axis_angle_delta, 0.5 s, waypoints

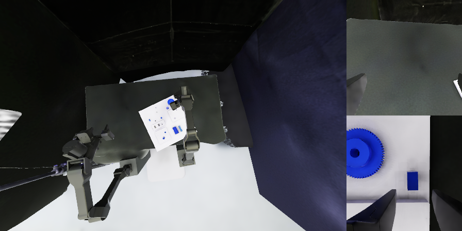R 470 -279 69, 25 7 -97, 26 -97 0, 33. L 354 251 291, 78 1 -63, 1 -100 -1, 86. Camera 295 -185 918, 9 -2 -100, -17 -98 0

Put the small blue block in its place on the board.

right position: 0.3 0.1 -0.8; rotation: 0.00 -0.15 0.99 0.7; gripper: 3.2
left position: 0.0 0.0 0.0; rotation: 0.20 -0.70 -0.69 0.1
